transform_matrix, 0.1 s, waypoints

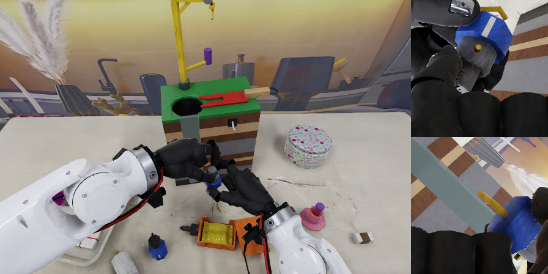R 400 -14 178, 21 97 -12, -98 21 -3, 37, tips -36 -120 208, -22 -159 206, -30 -119 117, -5 -123 123, 0 -119 94. L 397 -17 222, -13 -80 -58, 98 -20 5, 15, tips 1 128 216, 3 146 203, -11 112 130, -3 124 111, 16 121 105. Camera 71 -10 673, 69 2 -72, -2 -100 -4
right matrix: 0.006 -0.978 0.210 0.400 -0.121 0.208 0.971 -0.014 -0.993 -0.031 -0.117 0.178; gripper: 0.037; thumb: -0.036 -0.120 0.208; index: -0.022 -0.159 0.206; middle: -0.030 -0.119 0.117; ring: -0.005 -0.123 0.123; little: 0.000 -0.119 0.094
left matrix: 0.152 0.979 -0.134 0.397 0.566 -0.197 -0.800 -0.017 -0.810 0.046 -0.584 0.222; gripper: 0.015; thumb: 0.001 0.128 0.216; index: 0.003 0.146 0.203; middle: -0.011 0.112 0.130; ring: -0.003 0.124 0.111; little: 0.016 0.121 0.105

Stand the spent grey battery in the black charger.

right matrix: 0.006 -0.977 0.212 0.400 -0.119 0.210 0.971 -0.014 -0.993 -0.031 -0.115 0.179; gripper: 0.000
left matrix: 0.154 0.979 -0.133 0.395 0.563 -0.198 -0.802 -0.017 -0.812 0.049 -0.582 0.244; gripper: 0.000
